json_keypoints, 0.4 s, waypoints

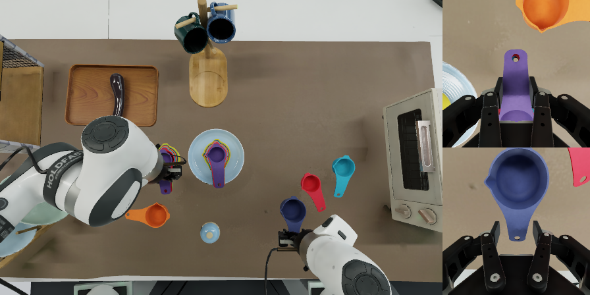R 280 -227 51, -2 0 -100, -1 -100 0, 54. L 444 164 81, -22 -2 -97, -8 100 0, 36. Camera 461 -5 753, 11 0 -99, 0 -100 0
{"right": {"points": [282.7, -227.1, 171.0, 280.7, -190.1, 51.0, 280.2, -263.9, 51.0]}, "left": {"points": [470.8, 166.0, 197.9, 442.0, 191.9, 80.9, 446.5, 135.7, 80.9]}}

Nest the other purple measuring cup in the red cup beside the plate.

{"right": {"points": [280.0, -229.7, 167.2, 279.5, -192.7, 47.4, 278.6, -266.0, 47.1]}, "left": {"points": [472.4, 164.1, 194.6, 445.3, 172.6, 77.6, 446.9, 152.7, 77.5]}}
